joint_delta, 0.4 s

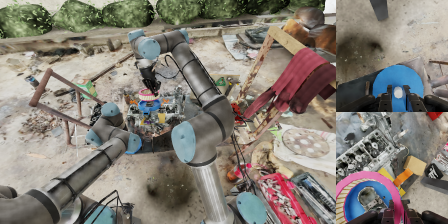R joints 113 -51 31 -55 -94 -110, 562 61 356, -21 -18 -96, -69 -67 27, 15. L joints 65 -96 128 -122 -90 -5, 406 263 119, 0 0 -100, 34 94 0, 21. Camera -43 26 924, 63 -4 -77, -8 -100 -2

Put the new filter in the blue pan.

R505509490508498497485 L500500500500500500499
